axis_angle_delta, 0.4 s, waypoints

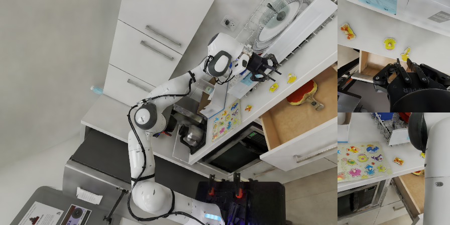R 638 -357 73, -1 0 -100, 52 -86 0, 32. Camera -26 -774 567, 49 86 -16, 31 -34 -89

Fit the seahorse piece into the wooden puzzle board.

position: 1.9 -1.7 -2.1; rotation: 0.31 -0.49 -0.82 1.4; gripper: 3.2
